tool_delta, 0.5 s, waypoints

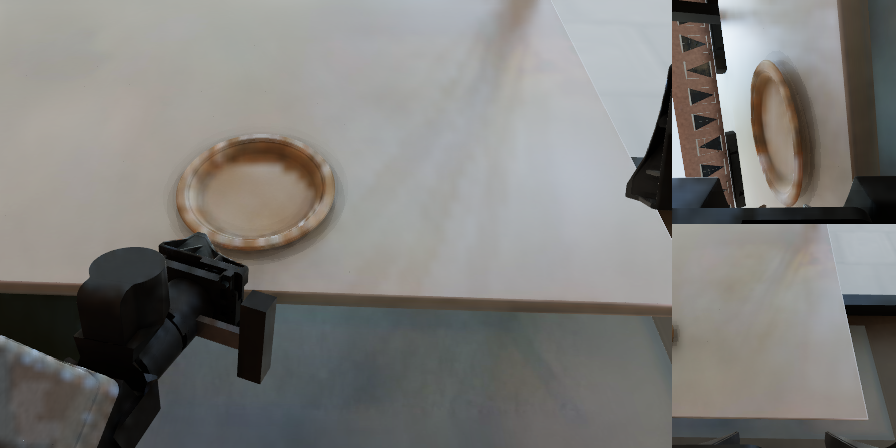R 290 291 270, 1 66 75, 100 0 -2, 73. L -161 478 339, 29 41 87, -12 91 -39, 32. Camera 533, 1 78 62, 100 -1 0

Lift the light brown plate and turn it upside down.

R500500500 L501508501498500501499
